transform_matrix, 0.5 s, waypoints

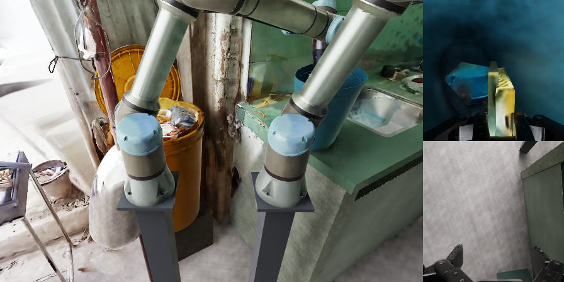R -132 -849 314, 3 -8 -100, 94 34 0, 87. L 303 -406 184, -30 -15 -94, -83 -45 33, 26. Camera -565 2 576, 83 1 -56, 1 -100 0
right matrix: -0.340 0.940 0.029 -0.132 0.936 0.341 -0.084 -0.849 -0.089 -0.001 -0.996 0.314; gripper: 0.087
left matrix: 0.475 -0.828 -0.297 0.303 -0.880 -0.450 -0.152 -0.406 -0.008 0.334 -0.943 0.184; gripper: 0.026

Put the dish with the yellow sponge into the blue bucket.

left matrix: 0.476 -0.827 -0.299 0.304 -0.880 -0.451 -0.151 -0.405 -0.010 0.335 -0.942 0.178; gripper: 0.000
